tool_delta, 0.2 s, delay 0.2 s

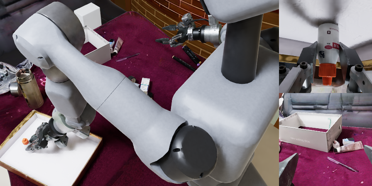R 84 694 966, -90 26 34, 35 -1 94, 88. L -396 869 541, -73 68 2, -2 0 -100, 27. Camera 899, 0 74 68, 100 0 0

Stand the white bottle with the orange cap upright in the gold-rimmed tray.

L500502501500500500526
